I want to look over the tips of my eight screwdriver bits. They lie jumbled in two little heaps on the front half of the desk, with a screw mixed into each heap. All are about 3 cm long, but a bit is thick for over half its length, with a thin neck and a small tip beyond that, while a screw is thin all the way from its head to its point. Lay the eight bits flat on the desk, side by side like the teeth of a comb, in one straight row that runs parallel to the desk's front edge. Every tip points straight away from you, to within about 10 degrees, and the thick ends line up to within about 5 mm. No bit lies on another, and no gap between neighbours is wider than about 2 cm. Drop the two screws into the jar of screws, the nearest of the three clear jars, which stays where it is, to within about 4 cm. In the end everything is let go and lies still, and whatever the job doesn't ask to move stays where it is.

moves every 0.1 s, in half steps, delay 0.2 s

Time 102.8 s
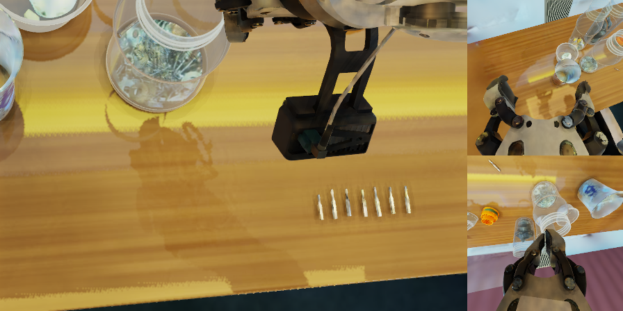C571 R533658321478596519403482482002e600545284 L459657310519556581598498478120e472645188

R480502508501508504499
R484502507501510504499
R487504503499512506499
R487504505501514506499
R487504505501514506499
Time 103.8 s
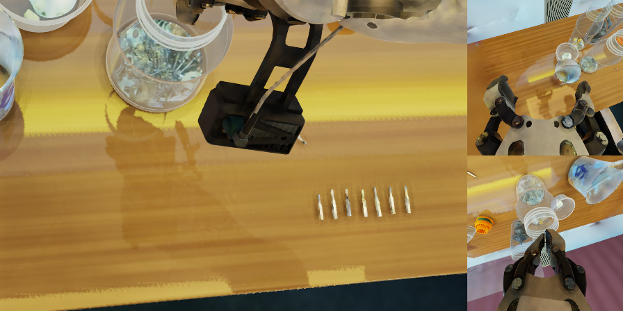C571 R525659324474594524404473500002e598550287 L459657310519556581598498478120e472645188

R500502502500500500514
hold
hold
hold
hold
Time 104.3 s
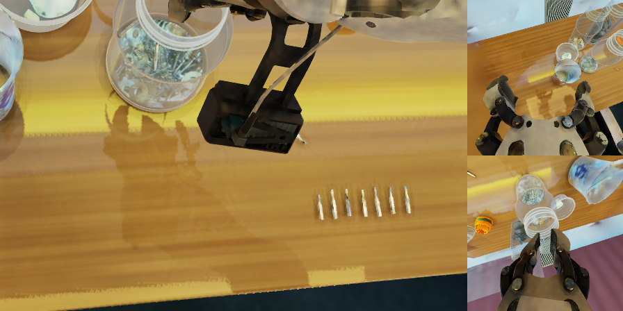C571 R525659324474594524404473500020e598550287 L459657310519556581598498478120e472645188

hold
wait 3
R511498496501486494489
R522496493501472486489
R546496485501470484494
R562496481503470486500
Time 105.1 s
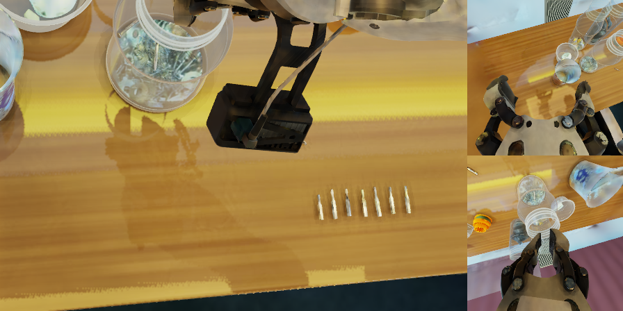C571 R527659323475594522403476492012e598549286 L459657310519556581598498478120e472645188

R550498486502482492500
R548506488500482492500
R558516480498474489500
R552516485500482492500
R548524486500482492500
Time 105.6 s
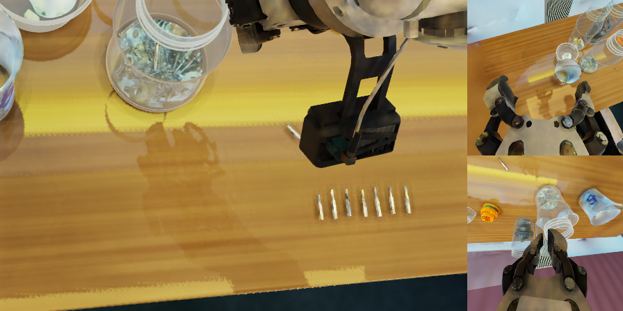C571 R539660319480596517406486469009e601544283 L459657310519556581598498478120e472645188

R551536482500474490500e495496497
R544532485498482491500e492498498
R540538486498480491500
R540548486498474489500
R536544485498480491500
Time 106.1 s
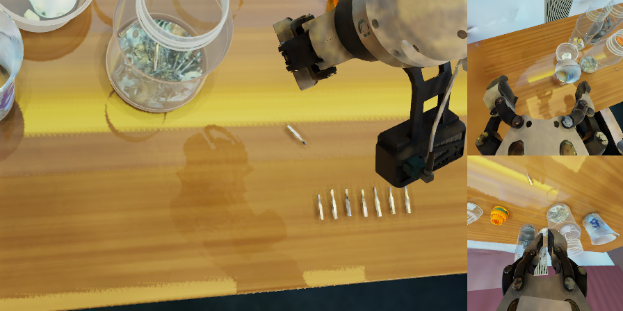C571 R551668315484598513413493451009e601544283 L459657310519556581598498478120e472645188

R529548488498480491500
R531558488498474491500
R523548489497480493500
R520550492495480493500
R518556494497476493500
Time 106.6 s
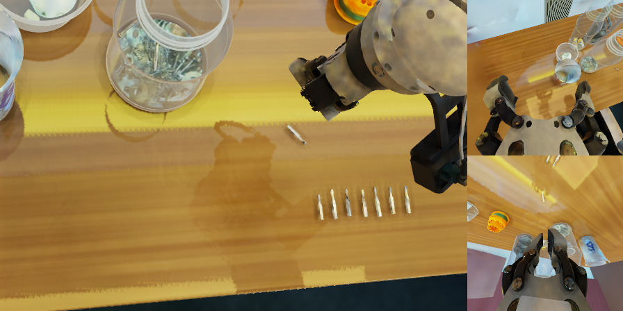C571 R559680312489599509426498433009e598549286 L459657310519556581598498478120e472645188

R520554492497480493500
R513542495497482493500
R509534498497484495500
R507530497497488495500e503528513
R507524497499490496500e510524512
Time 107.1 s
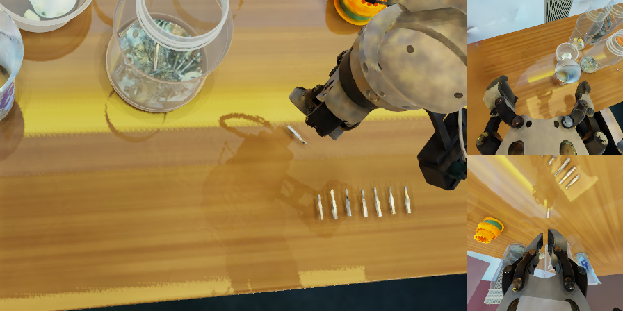C571 R563692311494600505440500420009e594557290 L459657310519556581598498478120e472645188

R500518498498492500500
R500514498498494500500
R502508500
R502510498498490498500
R502512498497482495500e503516507
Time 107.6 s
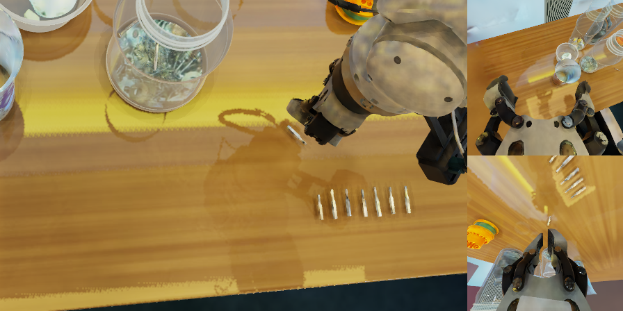C571 R564697311496600503446500416009e594562292 L459657310519556581598498478120e472645188

R502514498497482495500e505518507
R496510499496486499500
R498504500498494500500
hold
hold
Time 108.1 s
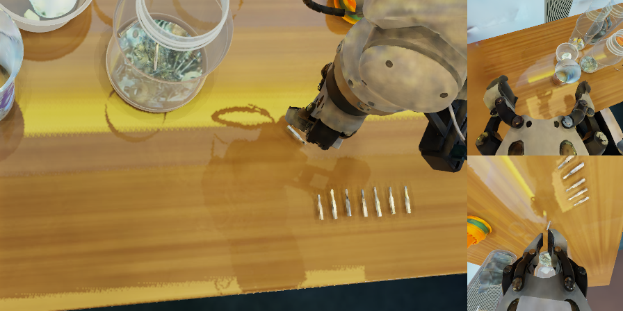C571 R565699311499600500458499409009e593565293 L459657310519556581598498478120e472645188

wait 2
R497510497500512500500
R493518492500522500500
R490522490500526502500
R488522491500526502500
R491524494500526502500
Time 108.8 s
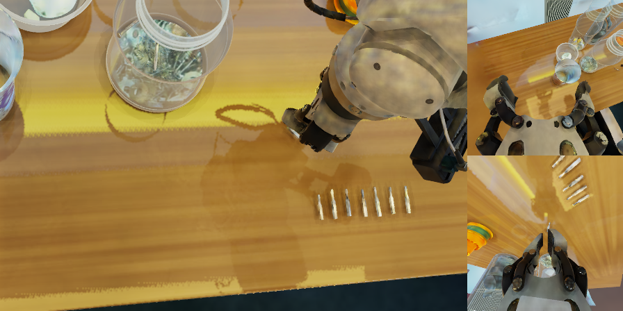C571 R565702310499600501449500414009e593568293 L459657310519556581598498478120e472645188

R493526496500526502500
R496520499498516500500
R494512499
R496506501
R496506499
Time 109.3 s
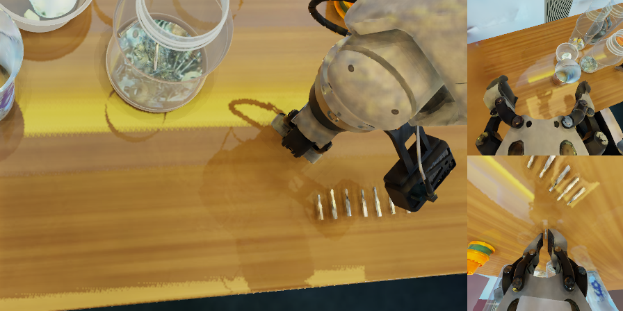C571 R564707309500600500433500425009e594573295 L459657310519556581598498478120e472645188

R498506502
R498504502
R498504502502500502492
R498502502502500502492
R497502497
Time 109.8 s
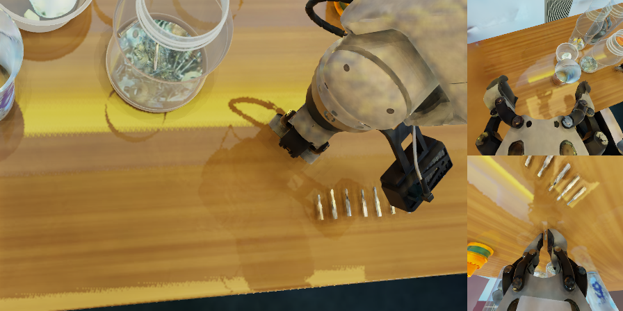C571 R563708309500600500433500426006e594574295 L459657310519556581598498478120e472645188

R497500497
R497494497
R497490497
R496472499
R496456499
R497468503
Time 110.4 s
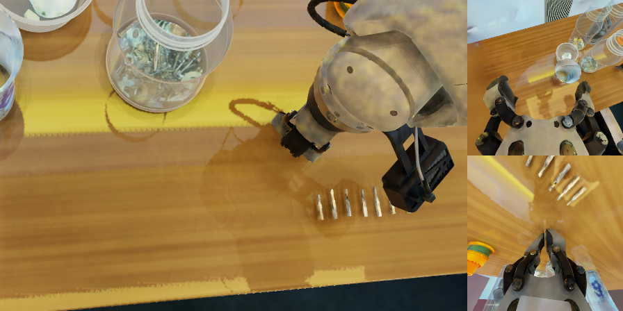C571 R563707309499600500433500425003e594573295 L459657310519556581598498478120e472645188

R497488503
hold
hold
R501496469500512500498
R503492439500524500498
R502492427498524502498
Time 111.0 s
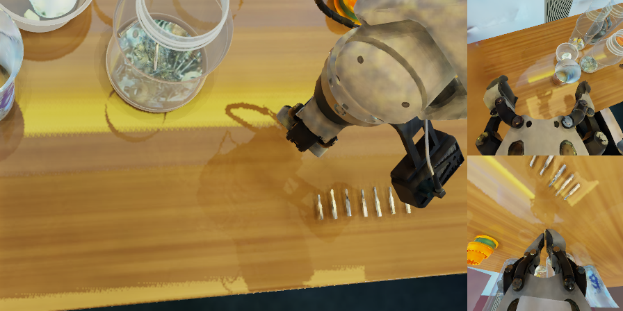C571 R563702308499600501432500427003e596569294 L459657310519556581598498478120e472645188

R501494459498512502498
R501504467500512502498
R501512467502516500498
R501516457498514500498
R499512467498512502498
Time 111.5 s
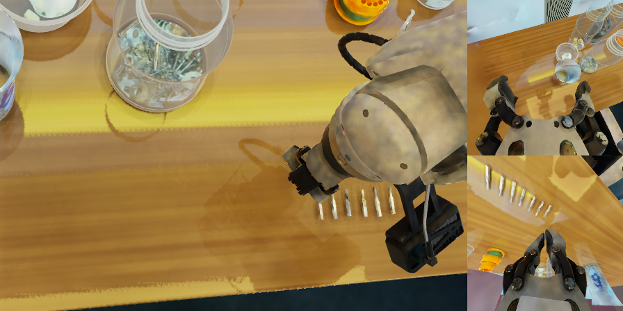C571 R564702297499600502420500440003e599568294 L459657310519556581598498478120e472645188

R499510475498510502498
R500508480500508500498e492504500
R499504487e488498497
R501502494500532500498
R500500502500562500498
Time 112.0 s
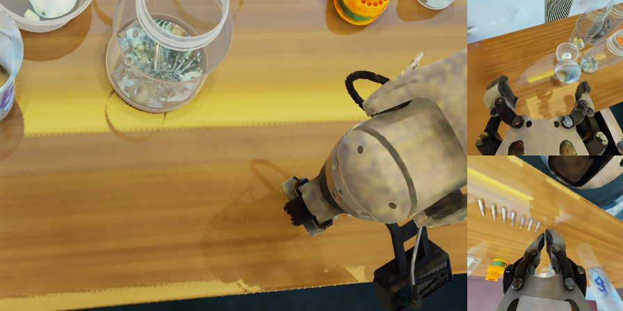C571 R564705290499600501415500448003e600572295 L459657310519556581598498478120e472645188

R497500497500584502498
R495500497500596502498e541526507
R495500495497600503498e526520504
R496500501502598502498
R498500502502600500498
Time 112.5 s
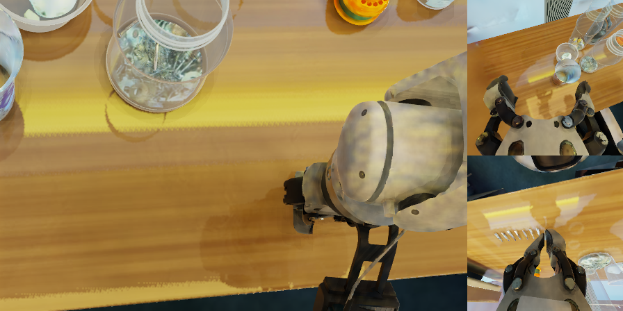C571 R564705289500600501401500514003e608577297 L459657310519556581598498478120e472645188

R497500497498600500498e512512501
R497500497498600502498e502504500
R501500506502598500498
R501500504500598498498
R498500498498600500498e515514499
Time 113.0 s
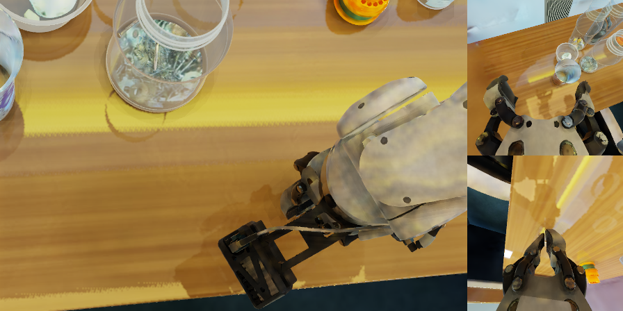C571 R563705291501600501454499589003e613581297 L459657310519556581598498478120e472645188

R497500497500600502498e511510498
R501500504502598500498
R500500500500600500498
R497500495498600502498e532534493
R495500495499600504498e535538489
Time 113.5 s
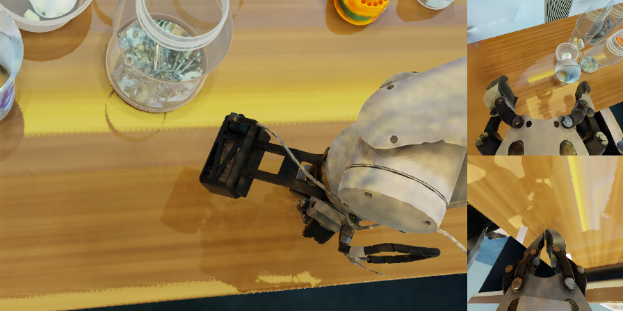C571 R564705292502600501546498589003e620587296 L459657310519556581598498478120e472645188

R498500502500600500498
R497502495498586502498
R498500502500572502498
R502506502500540500498
R502510502500508500498e478482507
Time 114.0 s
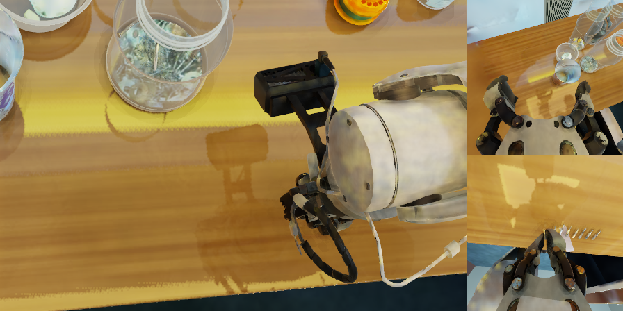C571 R565705292501600499598500521003e627595295 L459657310519556581598498478120e472645188

R500514500e469478510
R505508507
R503508505
R502508502e472480506
R500506500e472480506
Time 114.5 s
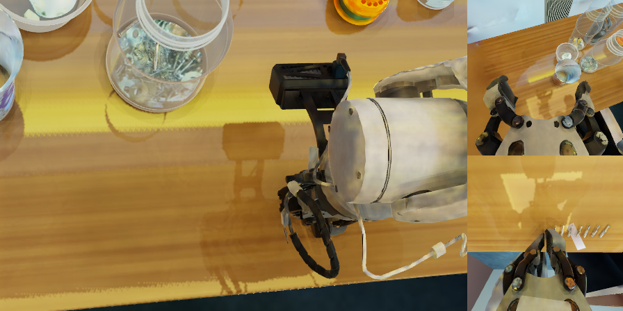C571 R565707292500600498599500510003e623592296 L459657310519556581598498478120e472645188

R505502507
R501500504
hold
hold
R500500502500500500514
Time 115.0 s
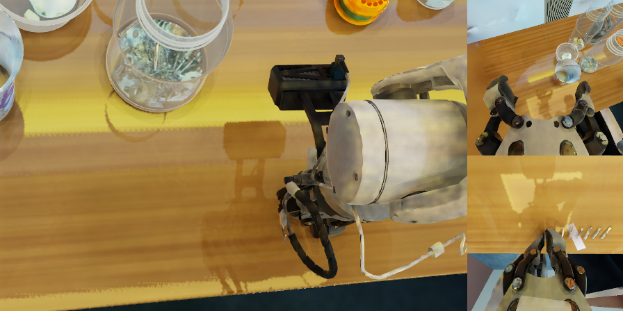C571 R565708292500600498599500511003e620590296 L459657310519556581598498478120e472645188

R500500502500500500507
hold
hold
hold
hold
hold
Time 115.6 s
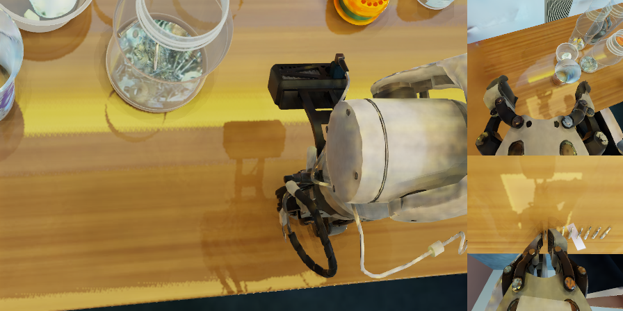C571 R565708292500600499599500510009e620589296 L459657310519556581598498478120e472645188

R500494500
R500488500
R500478498e481462504
R500472500e475448503
R509468506
R514468503
R536446506500500498519e511424488
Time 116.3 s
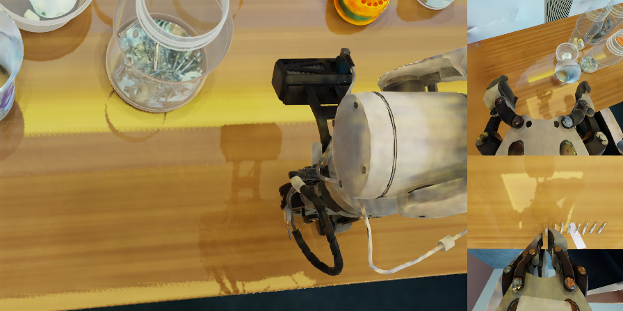C571 R565704292500600498599500510009e618582296 L459657310519556581598498478120e472645188

R557424510500502498519e524396476
R581422524504500499532
R593432522502500500522
R588454517500502500532
R576472517502502500522
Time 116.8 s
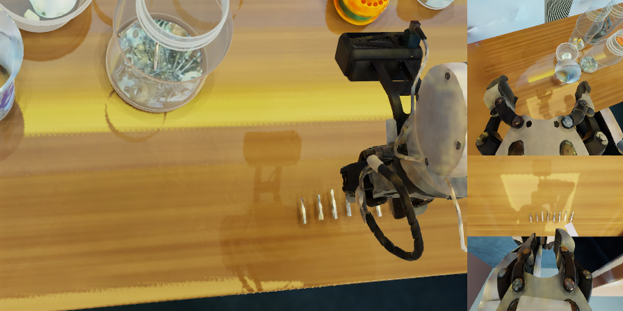C571 R578689294500600499599500511041e625565292 L459657310519556581598498478120e472645188

R569482513500502498513e533464470
R547488508e516474481
R541494509
R541500507
R540500505
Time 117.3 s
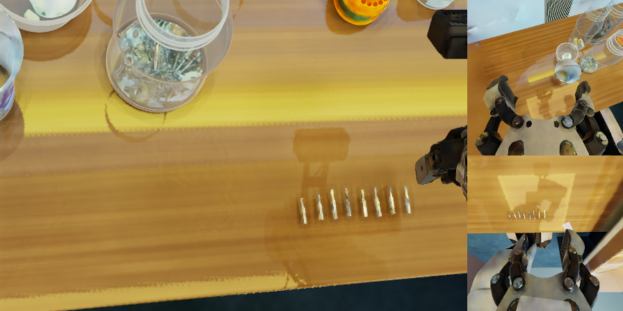C571 R594683298501600499599499510068e635555284 L459657310519556581598498478120e472645188

R532500505
R525500506
R520500504
R512500503
R510500502
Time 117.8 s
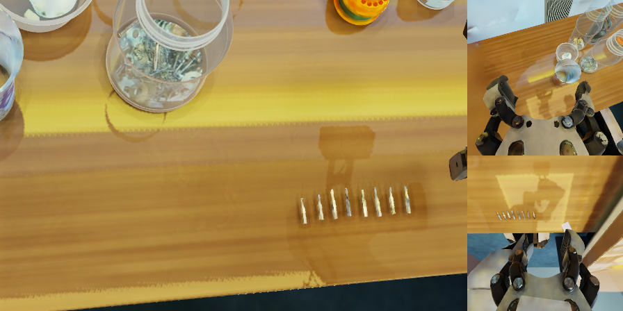C571 R603683299501600499599499510068e639553281 L459657310519556581598498478120e472645188

R512502503
R514502503
R514502503
R512502503
R508500502
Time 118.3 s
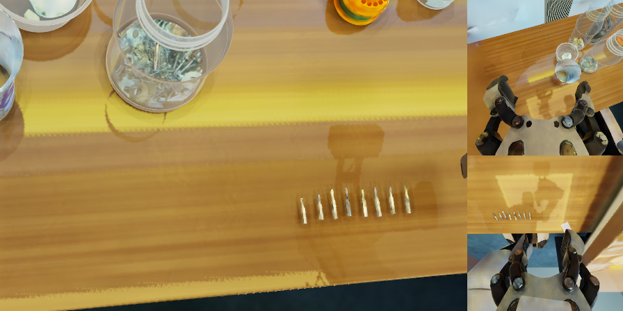C571 R606683300501600499599499510068e640553281 L459657310519556581598498478120e472645188

hold
hold
hold
hold
hold
